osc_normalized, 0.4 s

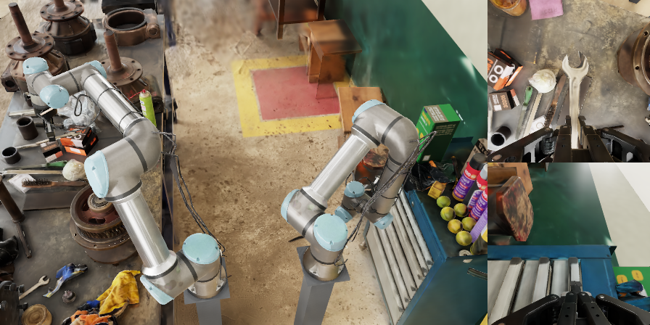R 412 -638 610, 56 -83 -1, 0 -1 100, 0. L 497 727 991, -4 13 -99, -97 -24 1, 13. Camera -790 202 2138, 67 -10 -73, -15 -99 0

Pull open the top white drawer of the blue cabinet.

[0.000, -0.003, 0.006, 0.000, 0.000, 0.000, 1.00, 0.000, 0.000, 0.000, 0.000, 0.000, 0.000, 1.00]
